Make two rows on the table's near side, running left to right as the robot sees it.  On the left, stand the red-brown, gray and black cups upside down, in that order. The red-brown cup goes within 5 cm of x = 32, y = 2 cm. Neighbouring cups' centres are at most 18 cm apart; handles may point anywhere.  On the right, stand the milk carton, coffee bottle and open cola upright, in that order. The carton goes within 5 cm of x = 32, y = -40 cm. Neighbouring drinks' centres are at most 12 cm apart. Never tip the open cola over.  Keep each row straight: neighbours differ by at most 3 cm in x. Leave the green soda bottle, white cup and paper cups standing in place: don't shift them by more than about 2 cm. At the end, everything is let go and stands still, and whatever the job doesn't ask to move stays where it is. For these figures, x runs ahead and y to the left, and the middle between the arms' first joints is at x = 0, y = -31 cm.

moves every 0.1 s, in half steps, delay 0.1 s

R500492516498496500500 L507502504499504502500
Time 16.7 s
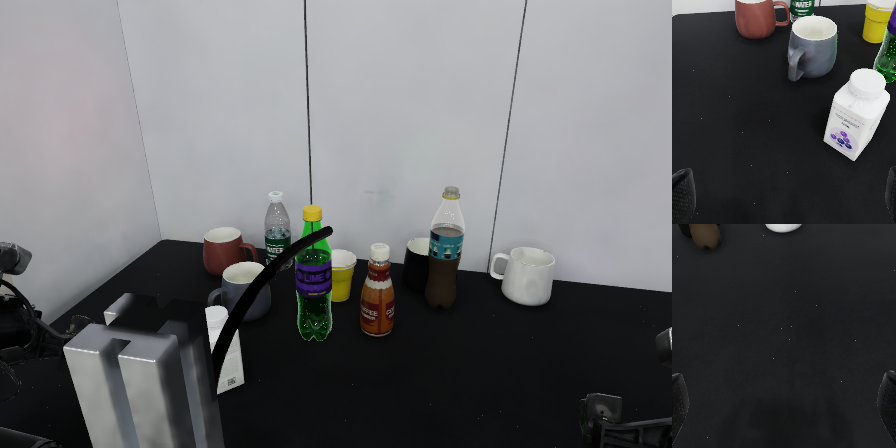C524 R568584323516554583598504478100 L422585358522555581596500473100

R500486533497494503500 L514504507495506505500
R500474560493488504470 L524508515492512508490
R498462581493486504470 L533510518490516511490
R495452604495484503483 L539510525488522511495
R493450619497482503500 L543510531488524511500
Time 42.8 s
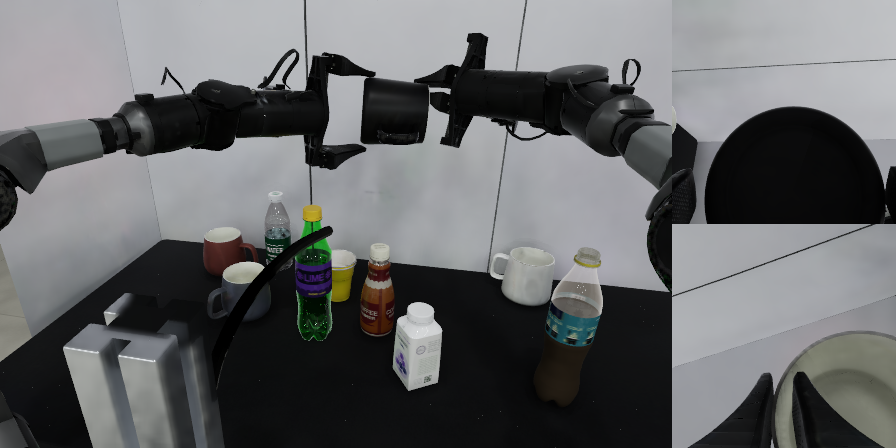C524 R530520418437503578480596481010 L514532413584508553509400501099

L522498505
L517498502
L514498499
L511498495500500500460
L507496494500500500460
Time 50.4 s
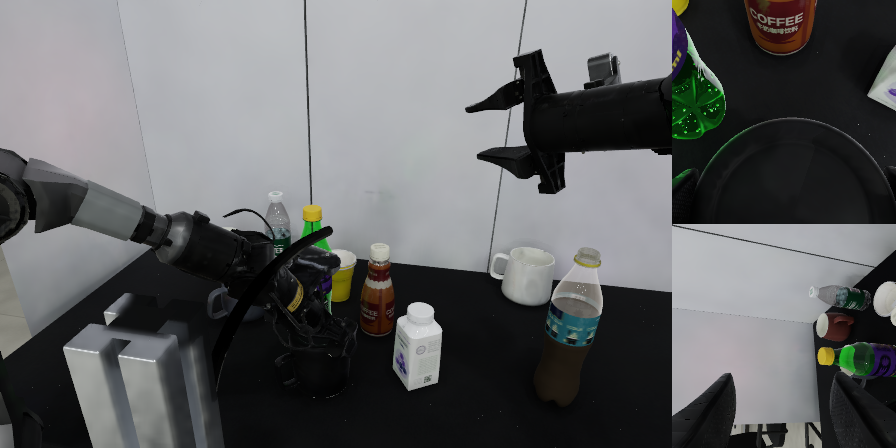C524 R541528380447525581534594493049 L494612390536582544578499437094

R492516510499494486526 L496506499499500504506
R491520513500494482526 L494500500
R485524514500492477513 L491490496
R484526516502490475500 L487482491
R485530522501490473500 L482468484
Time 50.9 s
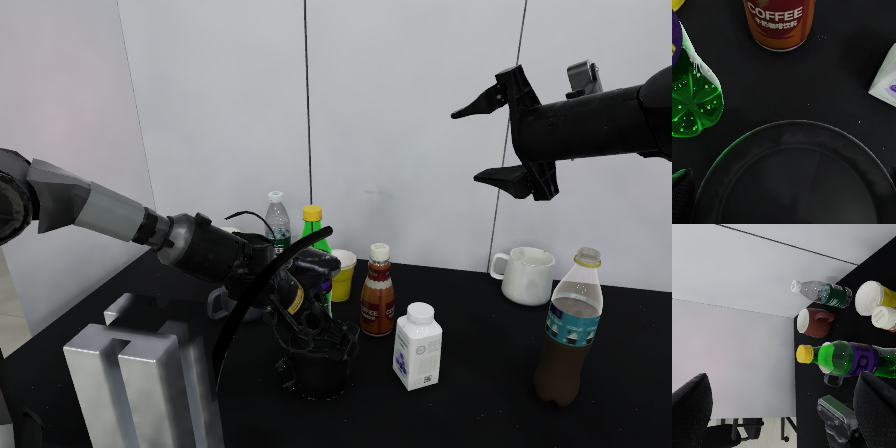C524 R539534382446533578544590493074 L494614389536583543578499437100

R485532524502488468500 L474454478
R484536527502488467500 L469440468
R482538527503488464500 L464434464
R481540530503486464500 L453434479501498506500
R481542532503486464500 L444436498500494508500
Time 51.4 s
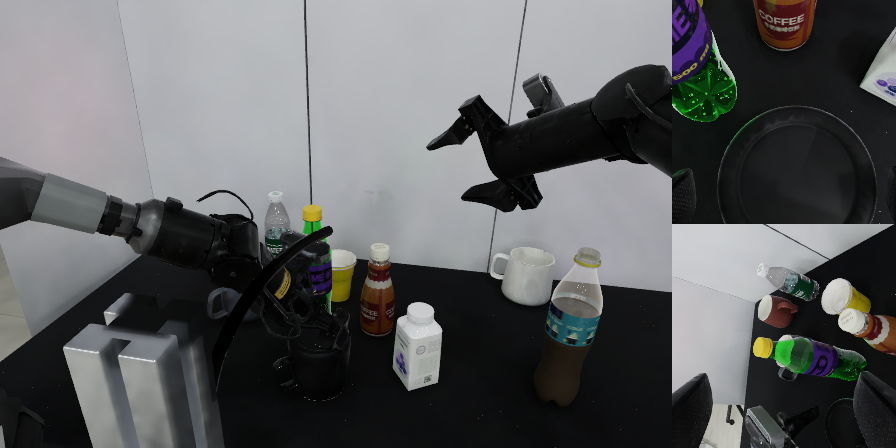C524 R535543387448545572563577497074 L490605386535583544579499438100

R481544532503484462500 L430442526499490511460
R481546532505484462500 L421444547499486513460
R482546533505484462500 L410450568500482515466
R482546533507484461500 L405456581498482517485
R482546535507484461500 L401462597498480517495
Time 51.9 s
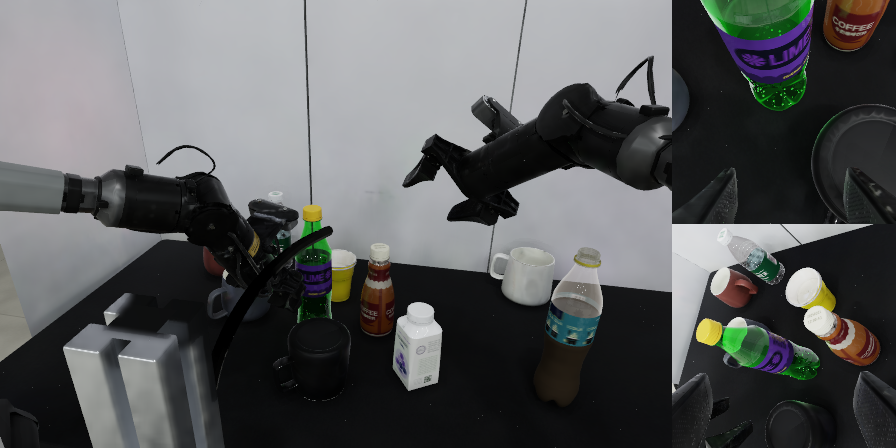C524 R531555392452558566580560505074 L477596392526585546583504445056

R482546533507484461500 L401466607496482517500
R482544533505484464500 L402478619496482516500
R482542533505482464500 L406486627496484516500
R484540533506482466500 L409492632495486512500
R484540533508482465500 L413496637496488509500
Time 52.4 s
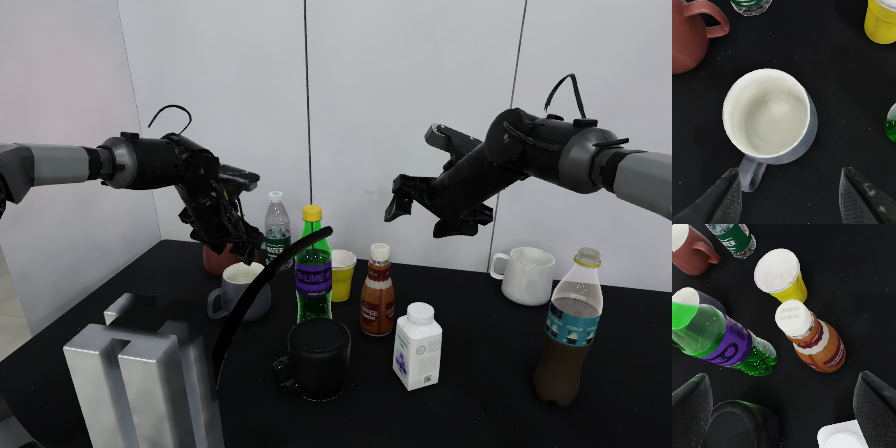C524 R527568398461569561591537516074 L456591417510587548590513459051

R485538531508484467500 L419502638498490507500
R484536529509484469500 L422504635499492504500
R486532528508486473500 L429508629502494501500
R486528528508486475500 L435510621504496499500
R488522526507488478500 L445514609503498497500
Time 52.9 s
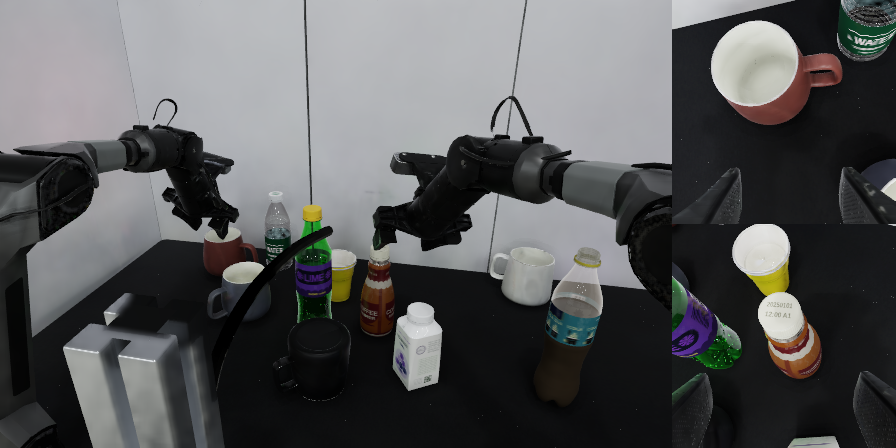C524 R524579404471576558595515529074 L438594447501587549594516469051

R489518523507488480500 L452514598505500497500
R490512519506490484500 L464514579
R492508516505492488500 L472514563504502499500
R495500512504496493500 L488504534
R496492509505498497500 L499494513
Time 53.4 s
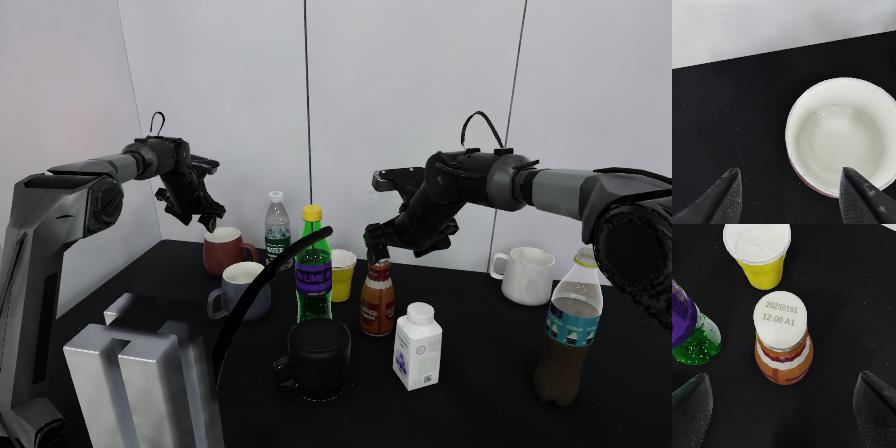C524 R523586407477579557593501537074 L426601469500586552595516472051

R498488507 L507484502
R497488505 L508480500
R497488505 L507482496
R497488505 L509484496
R497488503 L507488496
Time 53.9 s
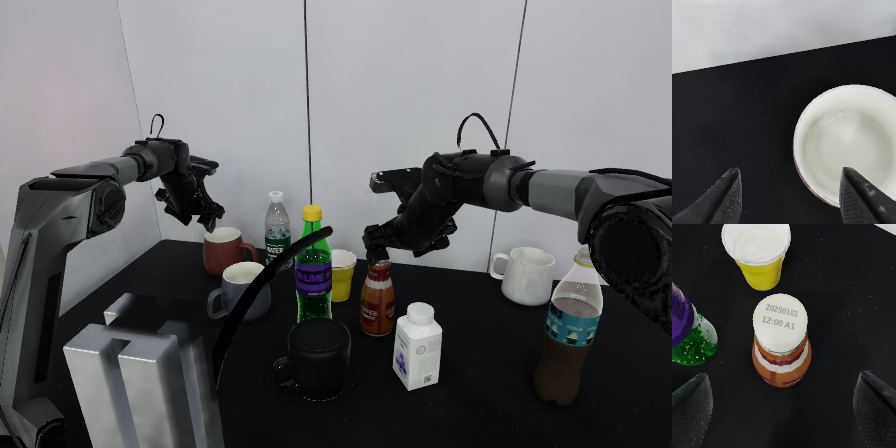C524 R522586408478579557593499538074 L426601471501585552595516472051

R499492502 L505488497
R500496500 L503492497
L501494498
L500494498
L500494498
hold
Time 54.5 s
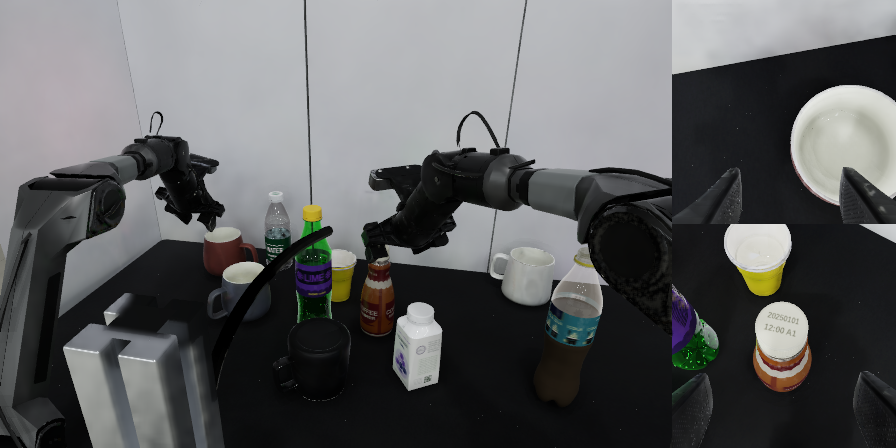C524 R522585408477578558592498538074 L426601470501586552594516471051

hold
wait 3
R498506507 L503512505
R495516514 L507522513
R489530523 L507532521
R485542532 L510544531
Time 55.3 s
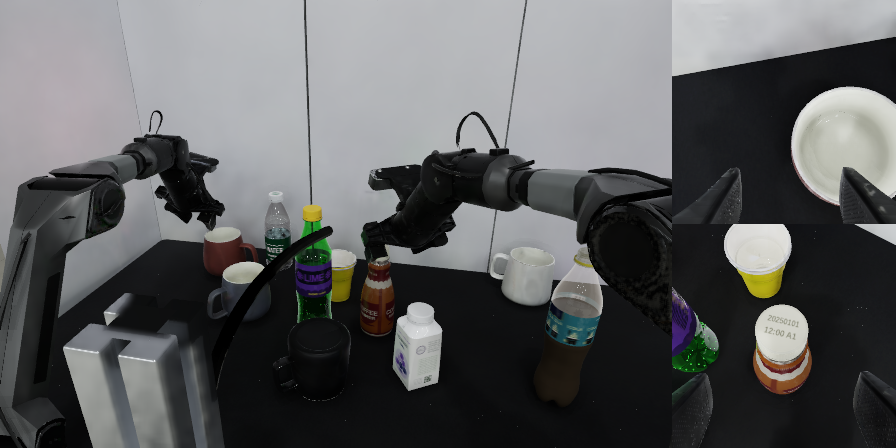C524 R522585409477578559593499538074 L426600470501585552594516471051

R484548537 L511550536
R483548539 L512548538
R484544537 L511542536
R486540534 L511538534
R488532528 L508530531
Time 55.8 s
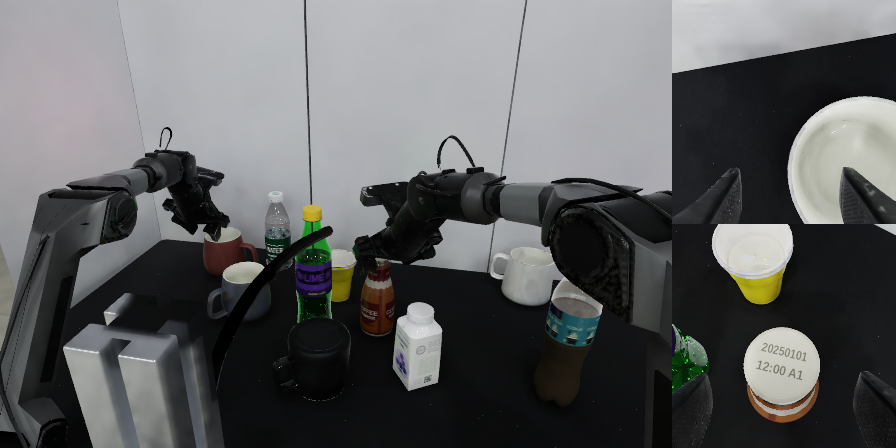C524 R519595416477578558593499538074 L427609475501586550594516471051

R491526523 L509526527
R494520516 L507520521
R495516514 L506514517
R496510509500500500460 L506510515504500499460
R498508507500500500460 L505508513504500499460
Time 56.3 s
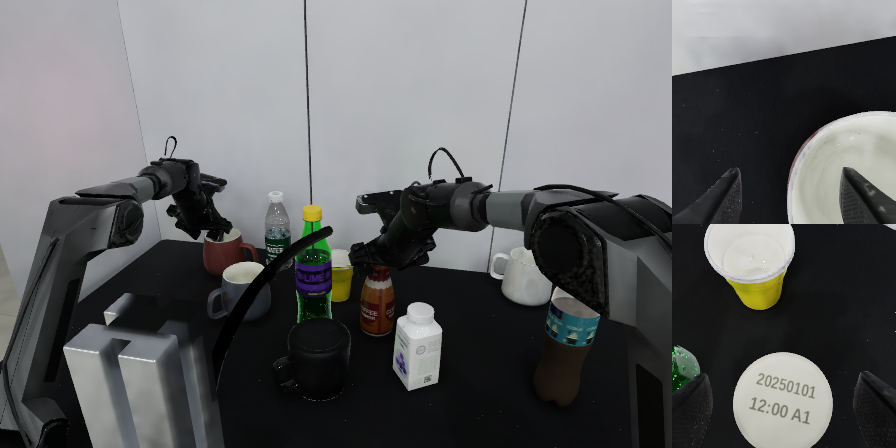C524 R518599419477578558593499538067 L427613478501586550594516471043

R498506507500500500460 L505506511504500499465
R497506505500500500460 L505504511504500499485
R499506504500500500464 L504506509502500500492
R499504504498500500465 L504506509502500500492
R499490504500500500465 L504494507502500500492
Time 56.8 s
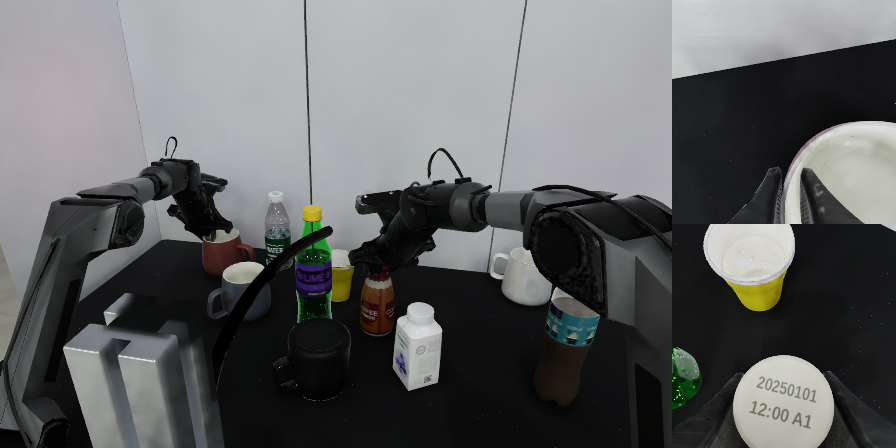C524 R518599419477578559593499538037 L428613479501586551594516471010

R499478502 L503484505
R500454498 L502466501
R501430498 L502446500
R501420498 L502438500
R500418498 L504432499
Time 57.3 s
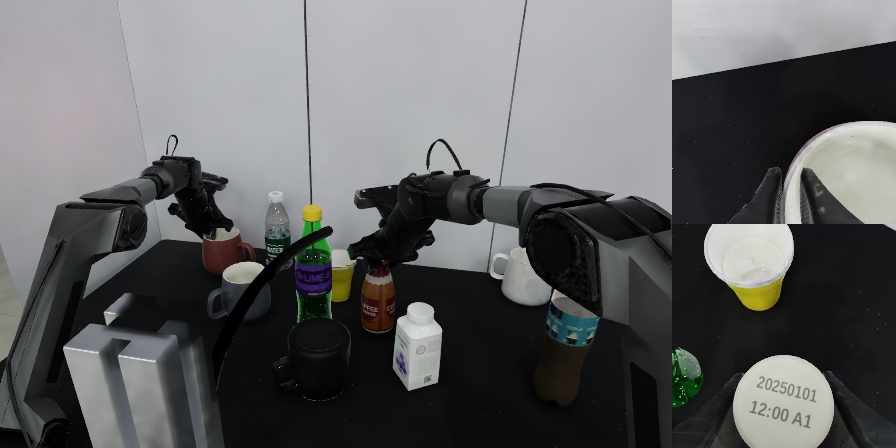C524 R518596420479580556593499538037 L428612479501587549594515471010

R500436498505500503490 L504442501506500500492
R499450496505500503490 L504458501506500499492
R499458496507500502490 L504468501506500499492
R498462499507500504490 L502472501
R498462499507500504490 L504472501
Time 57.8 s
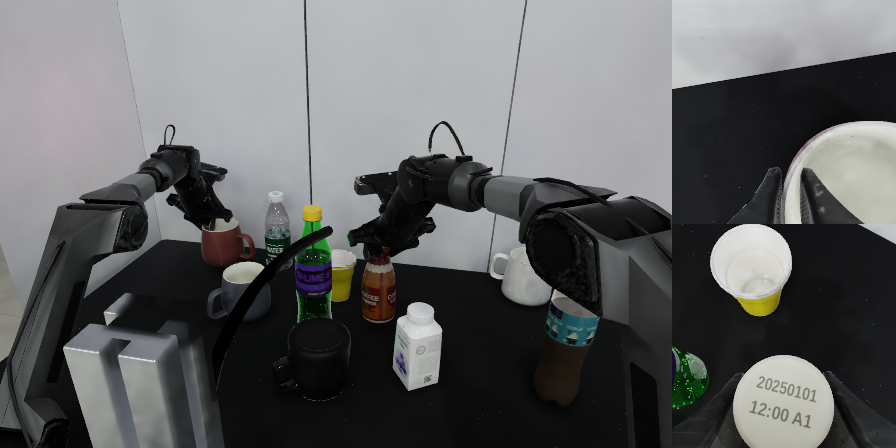C524 R518592420479580555593498537036 L428608479501587549594516471010

R500462498507500504490 L504472501
R500464498507500502490 L502472501
R498472500505500503490 L502474501
R498486500 L502476500
L502484500
L500492500
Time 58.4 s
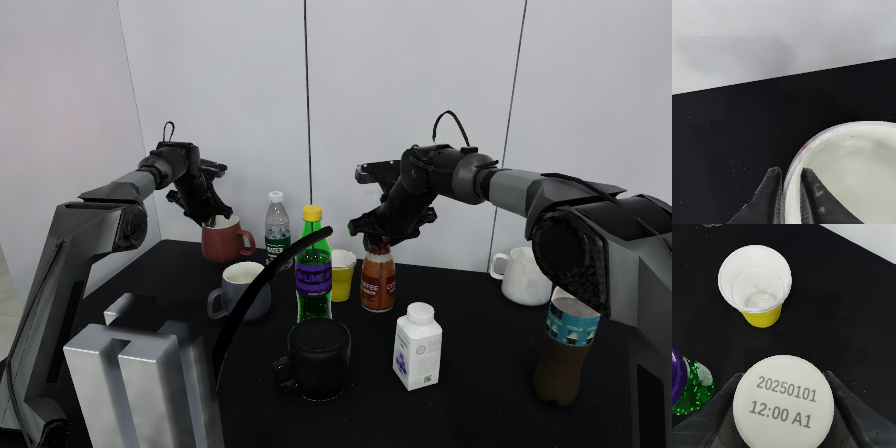C524 R518587420478578558593498537036 L428605480501586551594516471010

hold
hold
hold
R518498500500506500490 L498488482497498495492
R535494500502514500490 L495470462493498487492
R561494495502526501490 L501454440490494476492
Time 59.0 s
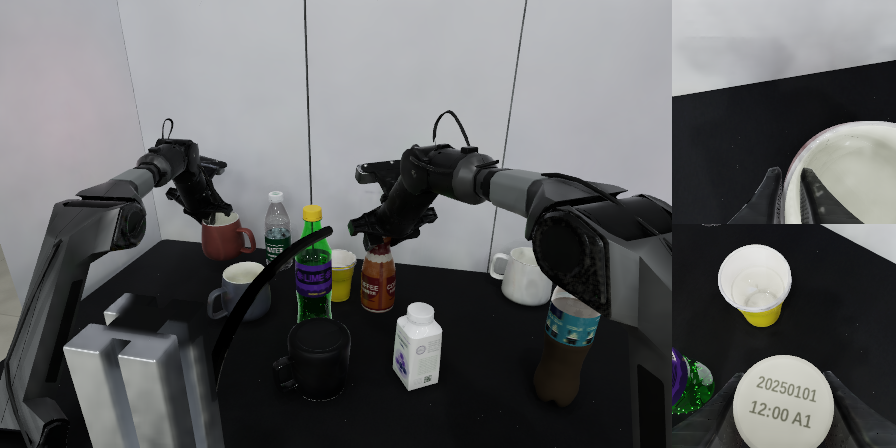C524 R518587420478578558593499537036 L428604479502586551594516471010

R583494494502534500490 L508442424487492466492
R601494491502542500490 L517436411485488456492
R608494487504546499490 L528434404483484449492
R609496473504548499490 L544432394482482443492
R606498463504550499490 L554430387480480437492
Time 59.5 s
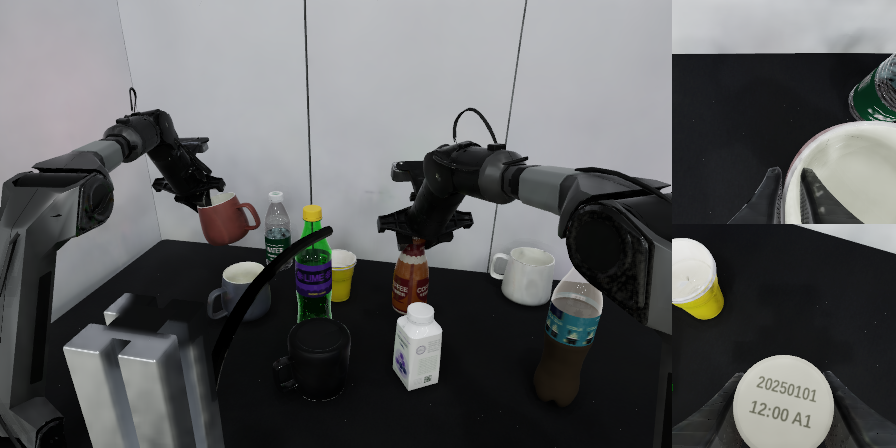C524 R534586416493579561599500511036 L434589462522586546597487478010

R597502449502548500490 L564426383479480433492
R588504439501546498490 L571424381481480431492
R574512424500542498490 L577426380480480429492
R563520412499540496490 L582428381478480427492
R547528406499534496490 L582432385478480427492
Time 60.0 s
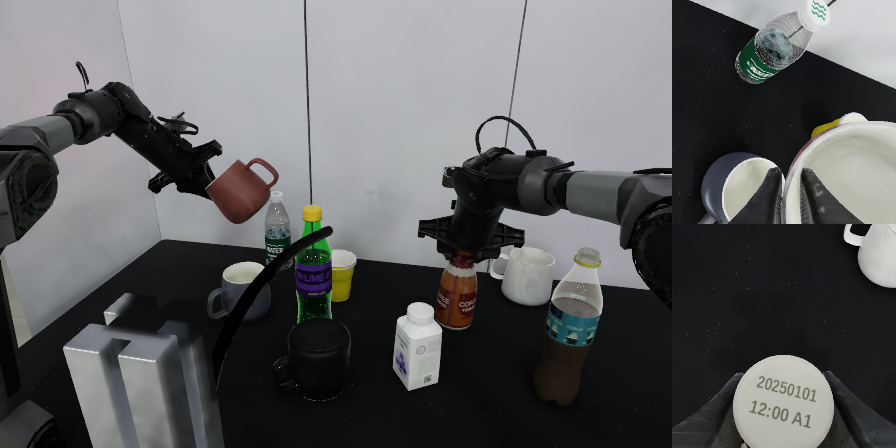C524 R550585404513578561598501479036 L449572436553574542583444495009

R533532403499528494490 L586434390478480427492
R524538414497520495490 L589440395476484430492
R520542425497516495490 L590446399474486430492
R517544454499510494490 L586456406473490435492
R513544478499506494490 L581464412472492439492
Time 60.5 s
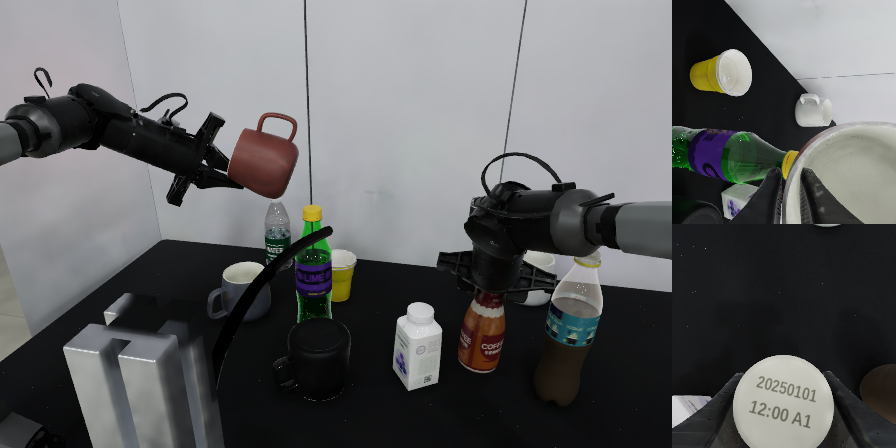C524 R555591386522579558593501462036 L468557411577549541548413514009

R511540495499502494490 L572472424472494447492
R505534503 L565478432473494451492
R503532503499498494490 L551486448476496461492
R505530503498498492490 L541492459478498468492
R504526501496498493490 L524496480485498481492
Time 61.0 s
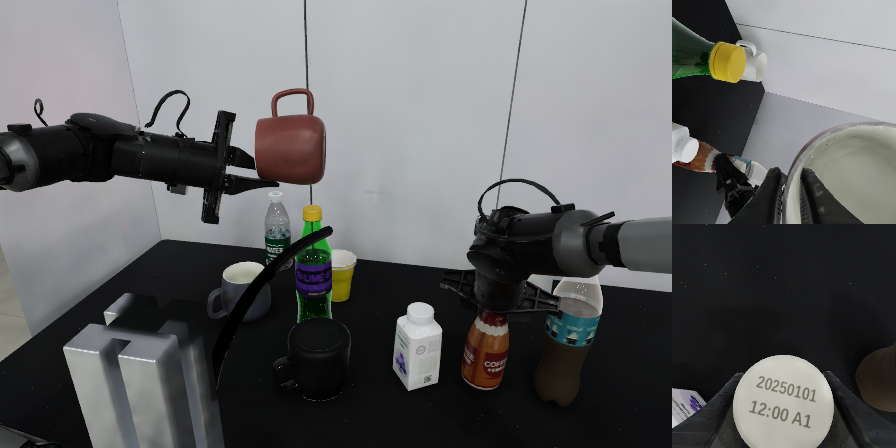C524 R556596384524578558592502460036 L483551395588528537517406530009

R504522501496496493490 L513502495491498490492
R504518501496496493490 L505504503497498495492
R504518501496498493490 L503506503
R506516500496498493490 L505506503
R506516500496498493490 L505506503
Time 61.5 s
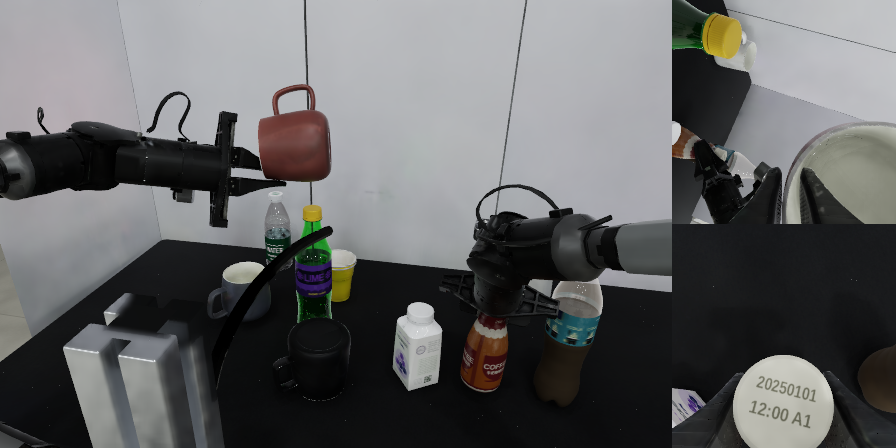C524 R556597384524578558592502460036 L485550393589524538510407534009

R504514501497498495490 L504504501
R502510501 L502506501
R502504501 L503506503
L501506504
L501504504
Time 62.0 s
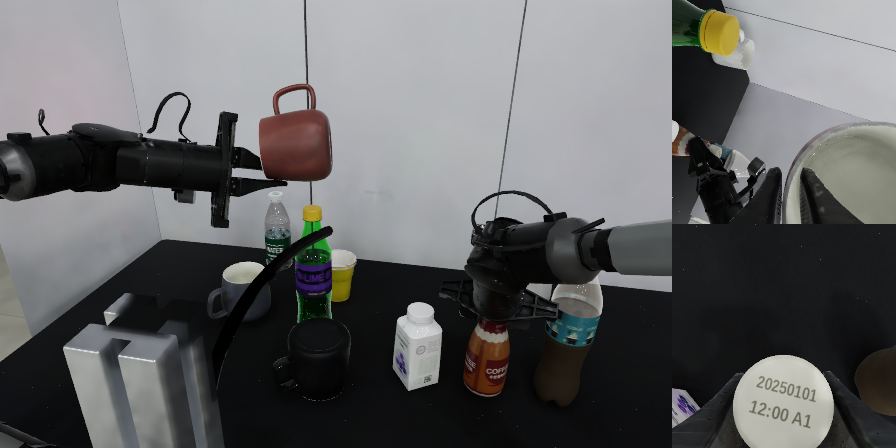C524 R556599384525578557592499461036 L485549393590523538510406534009

L500504502
hold
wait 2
R500502498498500500540
R500504498498500500540
R500502498498500500532
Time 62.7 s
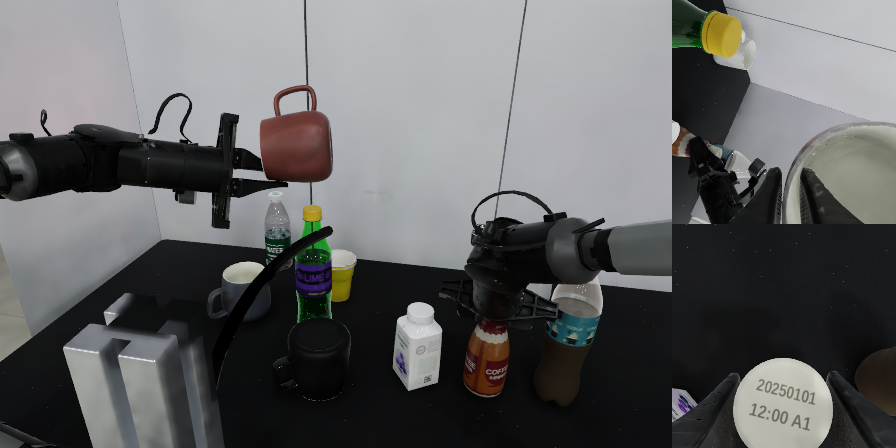C524 R556599385525578558592499461042 L485550393590523537510407534009

R499502496498502499513
R498494490
R498488484
R494476475
R493466465
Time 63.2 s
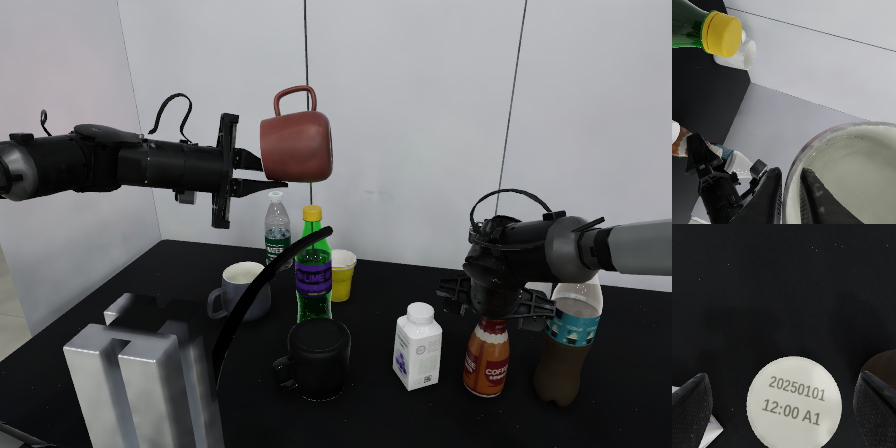C524 R555598384524577558593499462074 L485550393590523537510407534009

R489456455
R487450450
R477446450500500510500
R472444453505494521500
R459444461511488534525
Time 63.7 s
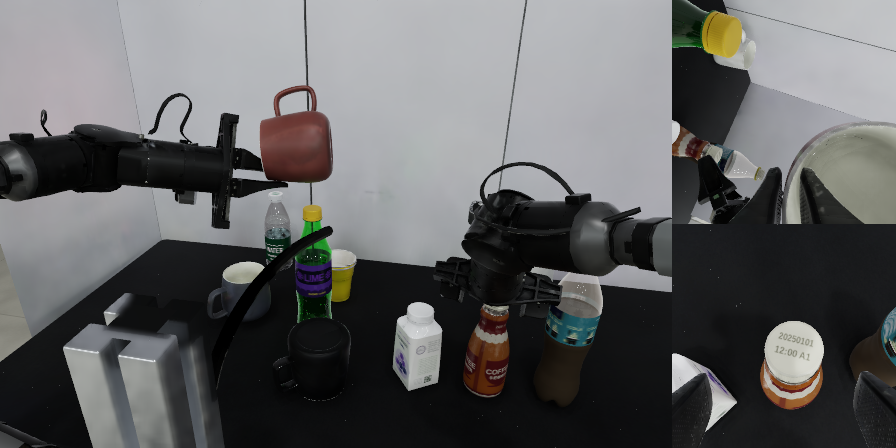C524 R551587377522577560593502463074 L485550393590523537510407534009

R449444469516484541525
R433442480523480550513
R424440486529476557500
R419440489532474560500
R416442494534474562500
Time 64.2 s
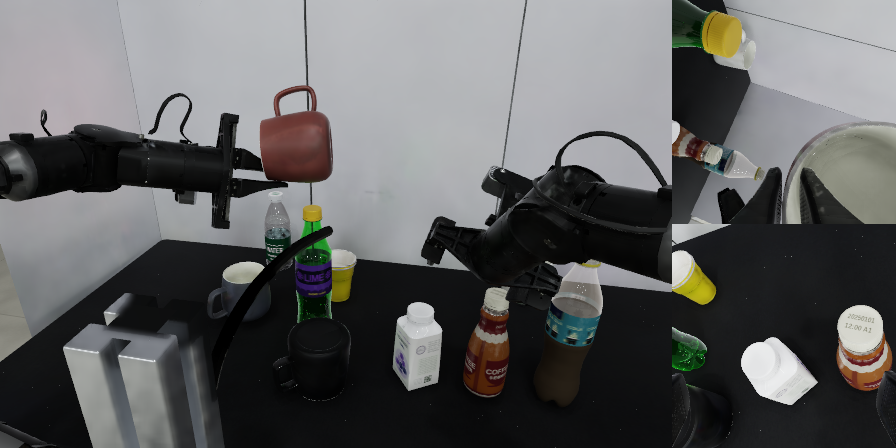C524 R540573373491567573590537478099 L485550393590523537510407534009

R418440500536476563500
R419438504538476563500
R419436508540478562500
R424434509540480562500
R428436510540482560500
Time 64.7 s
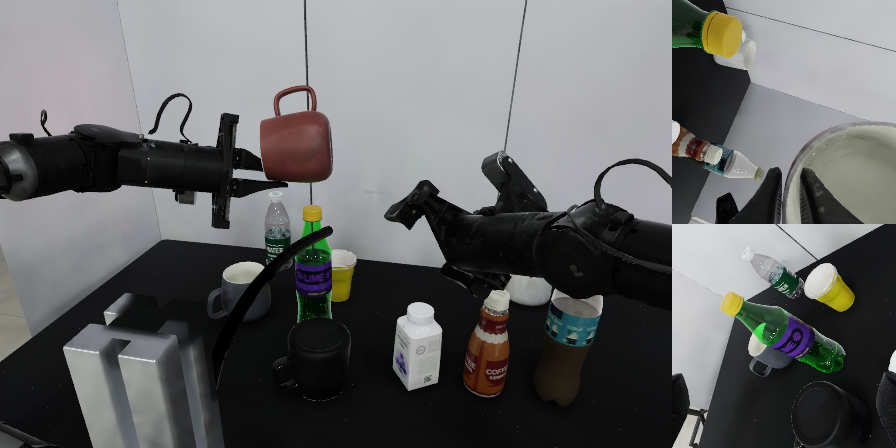C524 R524561373457538582571571504099 L485550393590523537510407534009

R429440512538484561500
R432450515533486558500
R438456517530490554500
R444462522527494549500
R447470526523498544500
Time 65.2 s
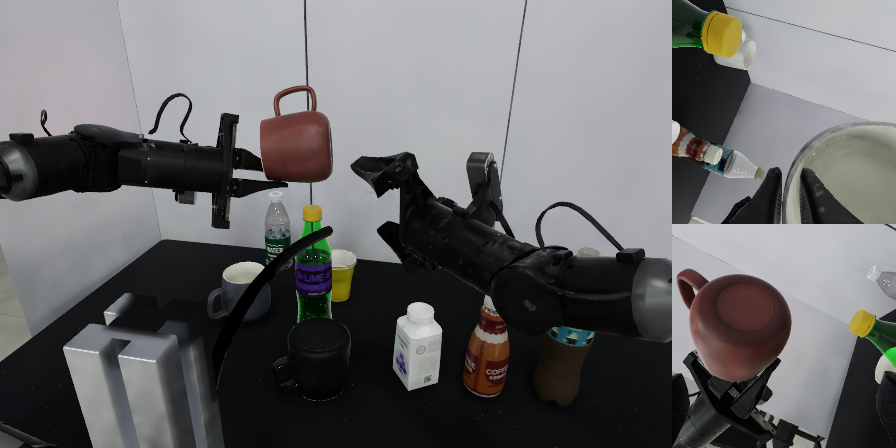C524 R510548376441494581535588533099 L485550393590523537510407534009

R452478531517500535500
R457478533516504529500
R475486525509504518500
R491494515505504511500
R502500508
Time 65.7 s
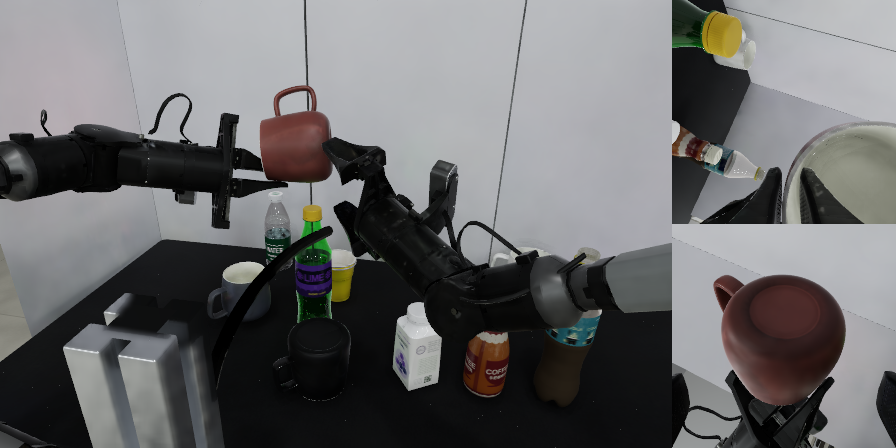C524 R499543381444470577514588545099 L485550393590523537510407534009

R501502506
R501504506
R501504506
R501504504
hold
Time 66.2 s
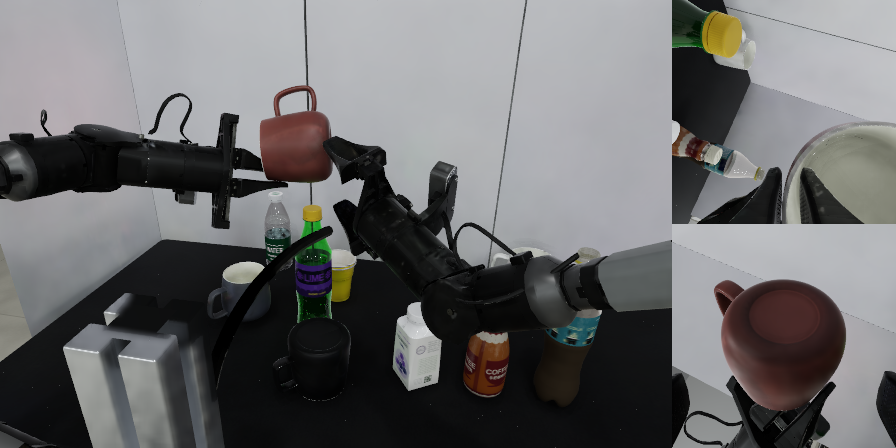C524 R499542381445468577513588545099 L485550393590523537510407534009

hold
hold
hold
R496496507
R491492515500496500500
R488488526500496502500
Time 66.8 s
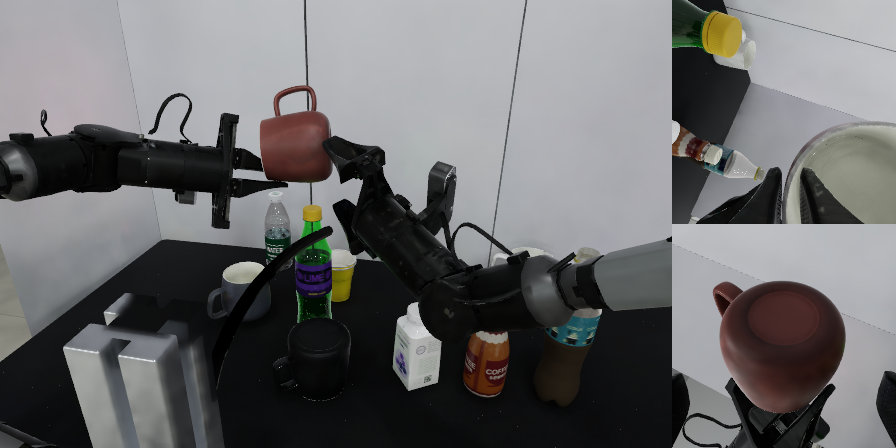C524 R499542382446468578513588545099 L485550393590523537510407534009

R481488532499494502500
R476490537
R474492537496496499500
R474494537
R476494537
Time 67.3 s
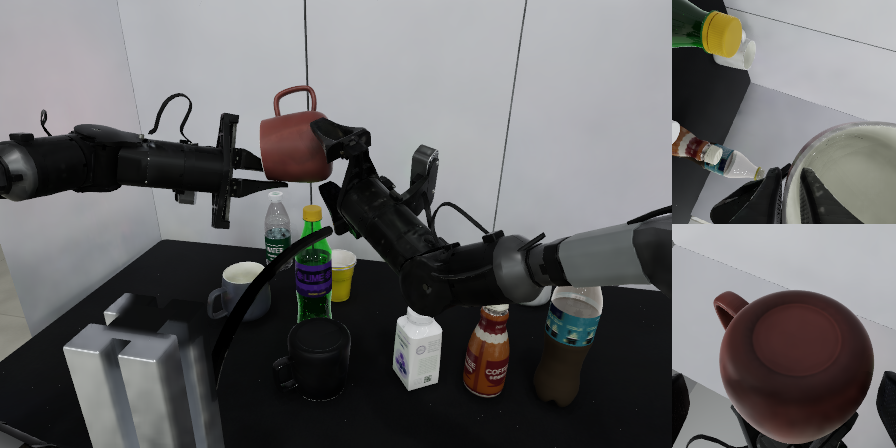C524 R494538388445465576508588547099 L485550393590523537510407534009

R479496532
R482494527
R485494522
R488494519
R491496515
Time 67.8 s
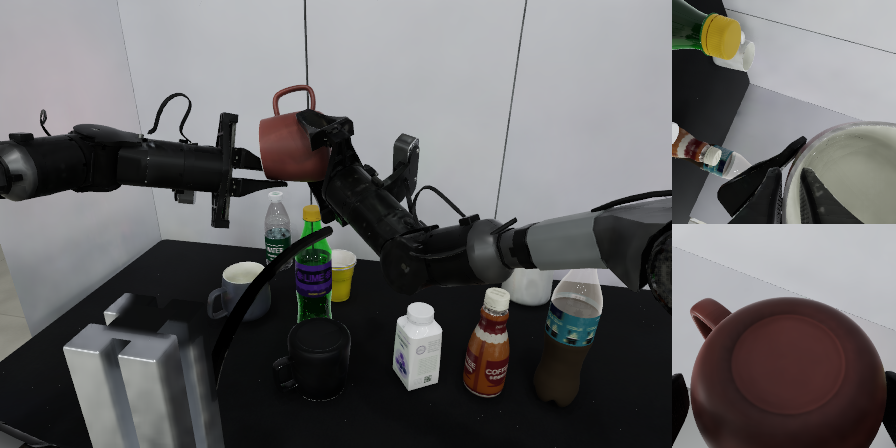C524 R490536394445466576509589545099 L485550393590523538509407535009

R494496510
R498498507500498498460
R499500504500498498460
R498496500501498498460
R500496500501498498460
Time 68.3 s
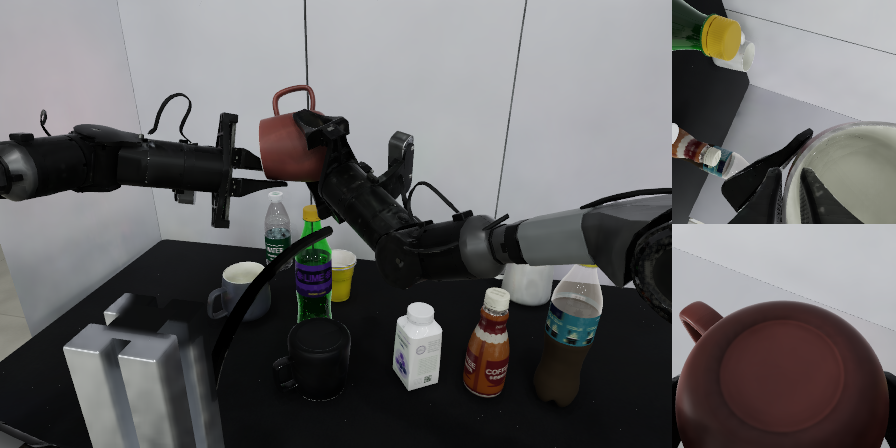C524 R489537396444467576509589545094 L485550393589523538509407535009

R500496500501498498460
hold
hold
hold
hold
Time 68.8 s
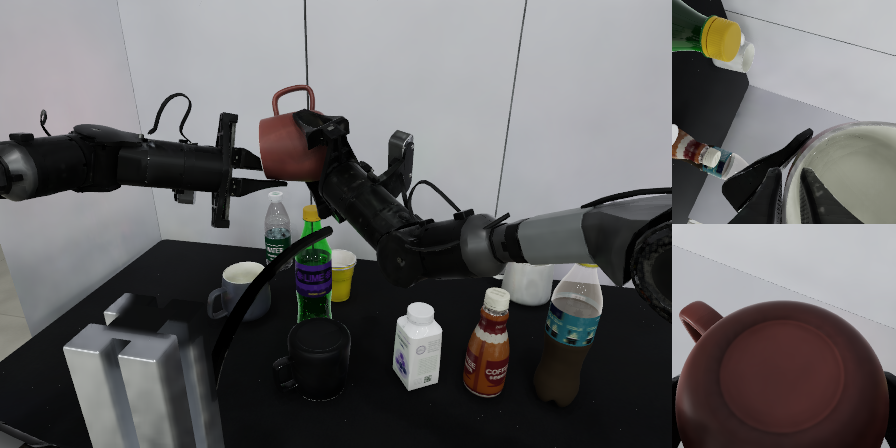C524 R489537396443467576509589545094 L485550394589523538509407535009

hold
L501502498500502502540
L502504500499502502540
R502496500 L500506498499502502531
R503490497 L498506499499502502511
R507488494 L491504496
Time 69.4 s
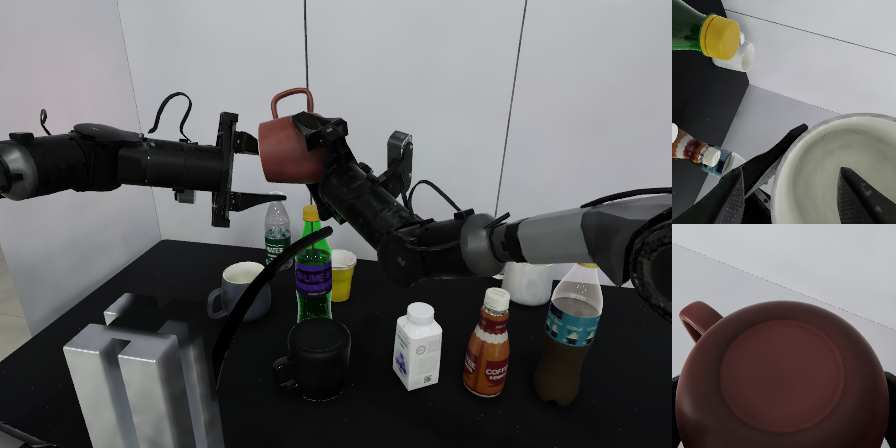C524 R489537397443469576511589544094 L485550393589523538509407535048

R511484493503500505490 L484502492
R523484492503500505490 L468496485
R533484492503500505490 L456494480
R547486497503506497490 L442494475
R556484502503510489490 L434498473
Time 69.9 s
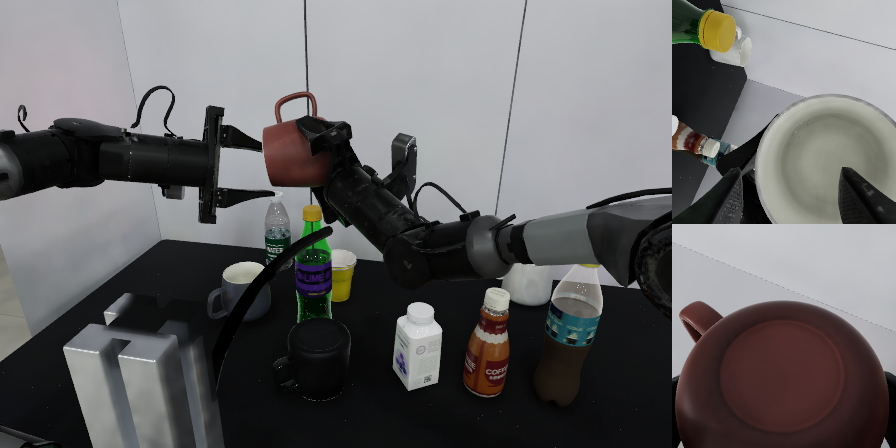C524 R491539397442470576513589544094 L480547391590522537509406533050

R530492505502508475490 L429500470500494510500
R501502506499506463490 L429502470504488516500
R460516506498500451490 L430506474510480524500
R434520506500498442490 L428508477516476531500
R404530505501490438490 L427508479520472538500
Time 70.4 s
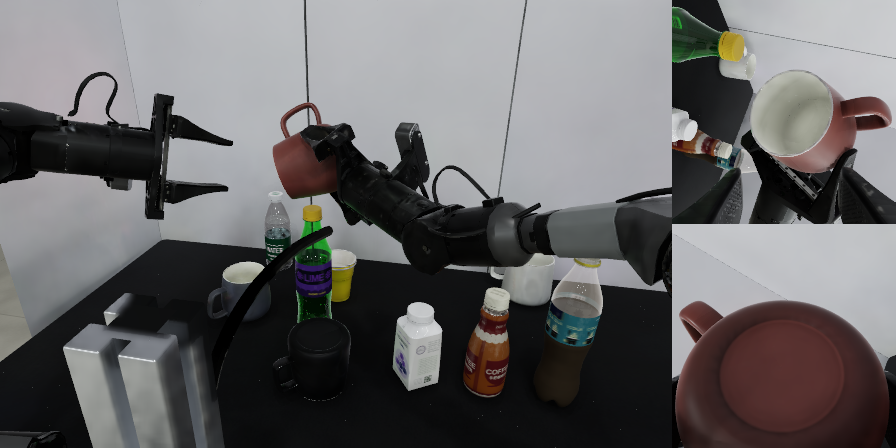C524 R494542399441485579533585542094 L468543385587525543513405529050

R384548506500486434490 L427508479521468542500
R372568509497482431490 L427510479522466546500
R367578511499480428490 L423512482522464548500
R367588511501478430490 L421516483523466552500
R369592510501476432490 L419518483523466552500
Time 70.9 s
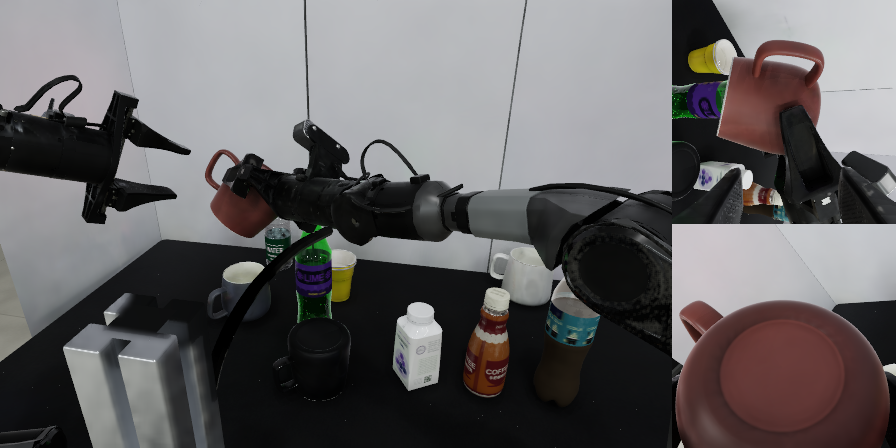C524 R467558401432522570568556548094 L453544379565539565539409515050

R374598509505472437490 L421526483520470555500
R379600503504468441490 L423532482518474557500
R388600497506468449490 L425542480515478558500
R397600493505468453490 L423552482510480557500
R413594489507470461490 L422554484510482557500
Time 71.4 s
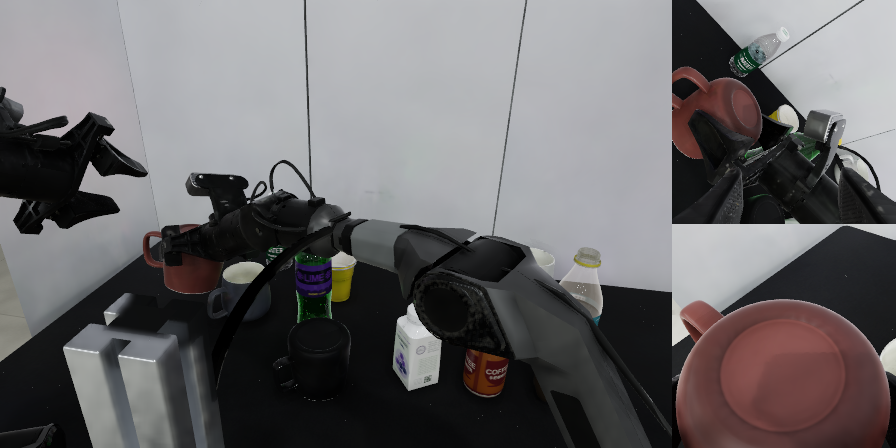C524 R443584403436552557573519566094 L439549373537546580568427511050

R427590487508472467490 L425554488510484557500
R446580489507476478490 L429552489510486557500
R456570490506480484490 L432554490508488556500
R471550493505488495490 L434552492505490554500
R482532494 L434550492505492552500
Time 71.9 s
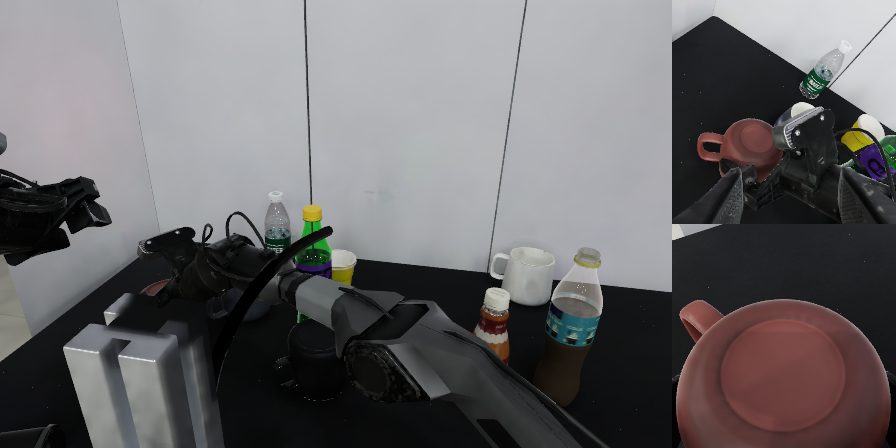C524 R432608402441565547561498579094 L426560369513551585589457512050

R488516495500500508490 L440548492504494549500
R487508499500500510490 L445546495503496547500
R487502499501502512490 L450542496502496543500
R491508498500502508490 L456536499501496539500
R493512496498502507490 L463528499502496532500
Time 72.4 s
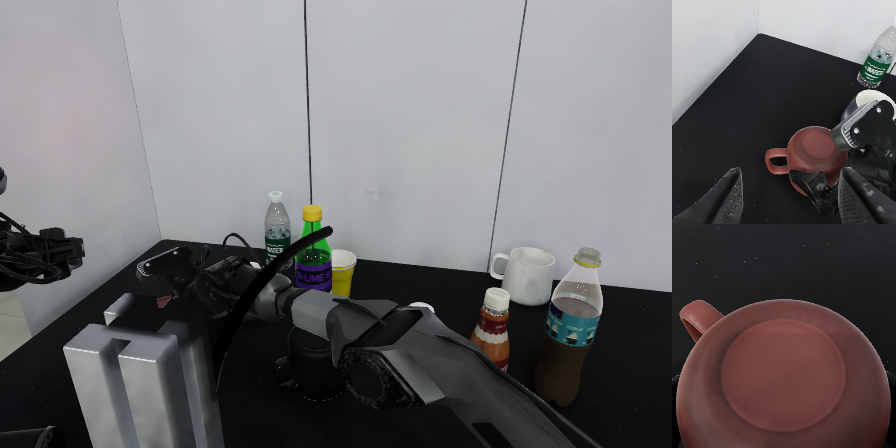C524 R431615402440564548560496580094 L415569366496551586598486513050

R494514493495502505490 L469524501501498529500
R496514493495502503490 L478516503502496518500
R498514492494502501490 L484508504502496510500
R498514490492502502490 L487504505501496506500
R500514492492502502490 L489502505
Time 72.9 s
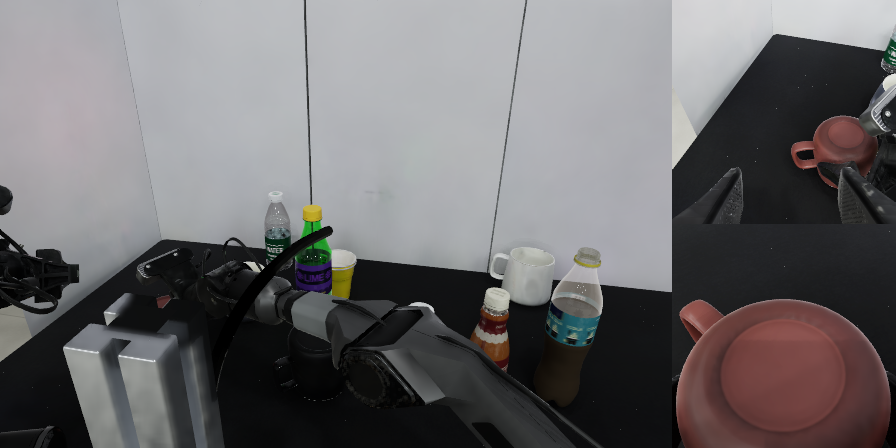C524 R430615403439562549560496580094 L412572365491551586599499512050

R500512492492502502490 L489502507
R500514492492502502490 L491502506
R500512492494502501490 L491502504
R500512492494502500490 L493502504
R500510494 L497502503
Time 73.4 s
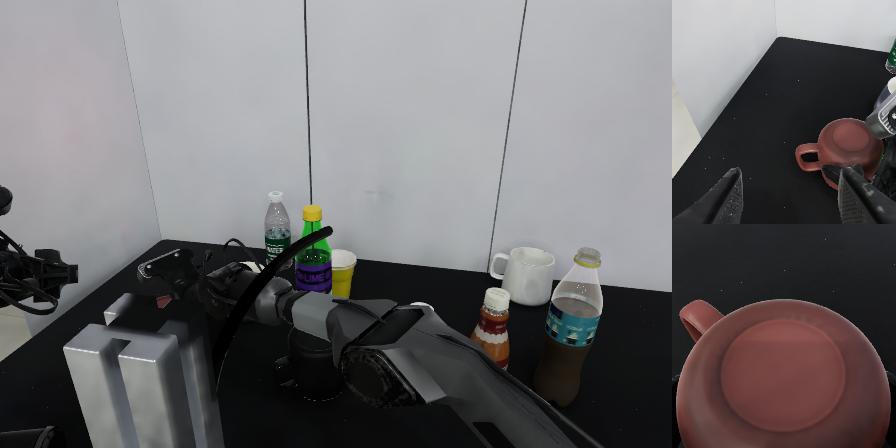C524 R430615403438562549560497580094 L411572366489550586599500513050

R500510494
R500510494
R500510494
R500508494
R501508496
R501508496
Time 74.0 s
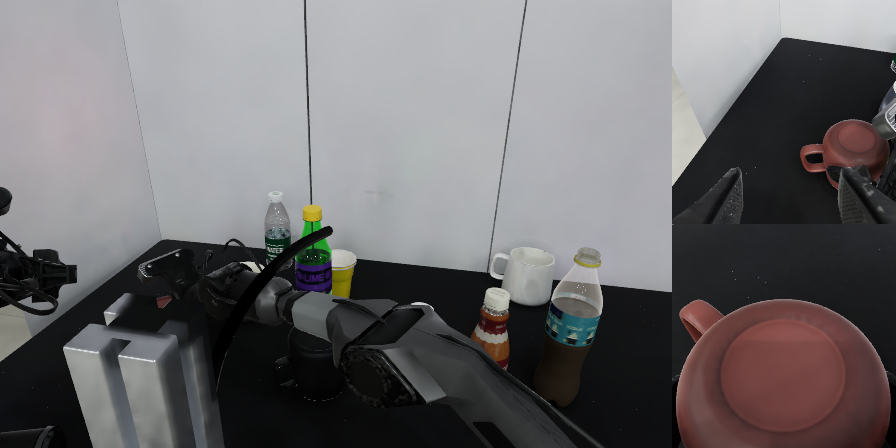C524 R430615403438562549561498580094 L410572366488549586599501514050

R499508496
R499506496
R500506498
R498506499
R500506498
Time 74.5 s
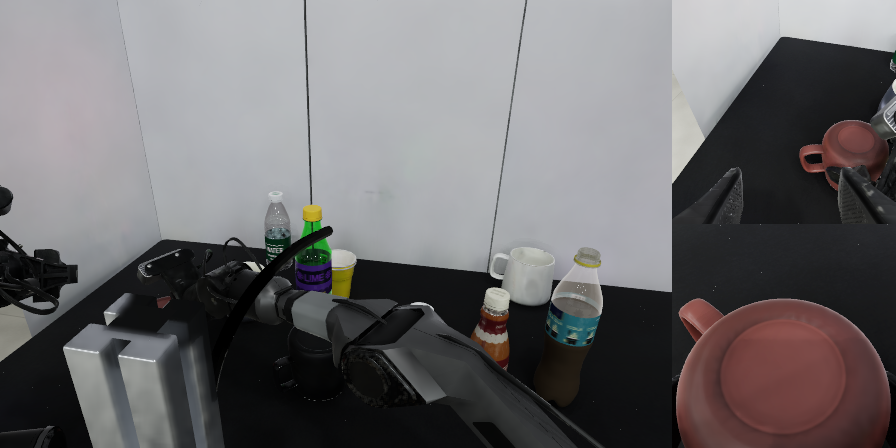C524 R430615402439563548561499579094 L410572366488550586599501513050

R500504498
R500504498
R500504498
R500504500
R500504500
R500508498500500498514 L501496520494504500500
R501514498500500498507 L502490541487506499500
R501512498500500498506 L505480571481510499500
R503498505 L511472592479512499500
R508478506 L516474614475516500500
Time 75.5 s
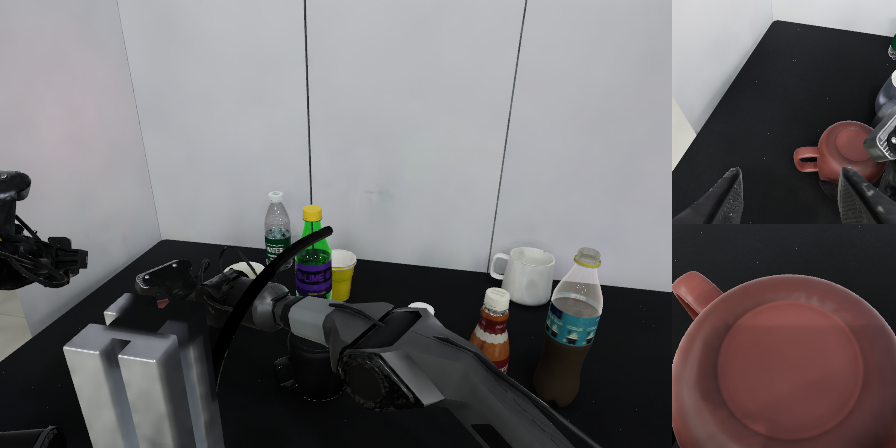C524 R430620400440566546560499580099 L411572374492559580600500510050

R514466507505500505500 L521480627473518500500
R523448500506500507500 L528492637474522504500
R527420500511502510500 L540500643474524504500
R534402496512502514500 L552516642475528506500
R539396492512502514500 L560526640475528508500
